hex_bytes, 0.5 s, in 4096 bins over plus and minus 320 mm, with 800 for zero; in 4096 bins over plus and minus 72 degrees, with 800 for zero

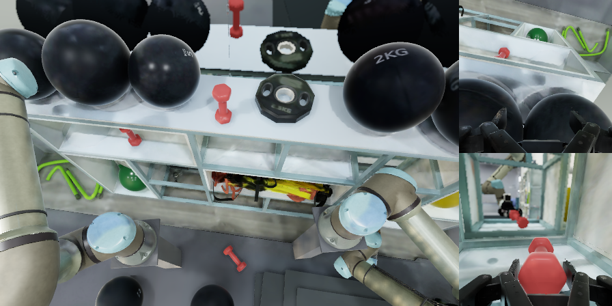R 677 1306 389, 36 19 91, 93 -4 -36, 62. L -608 572 506, -1 88 47, -100 1 -6, 88. Camera 1629, -2 89 46, 100 2 0

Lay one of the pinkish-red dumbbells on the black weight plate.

86A8067D6800800800BF4800800800800800800000
